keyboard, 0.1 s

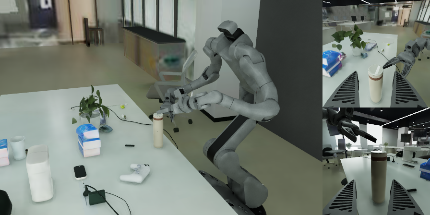R 17 777 1894, -19 23 -96, -98 1 19, 98. L 25 659 1753, -56 44 71, 78 0 62, 98. Camera 924, 0 34 94, 100 0 0

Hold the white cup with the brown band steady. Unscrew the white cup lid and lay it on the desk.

R> f4 s3 L> a1 f2 w2 e1 x1
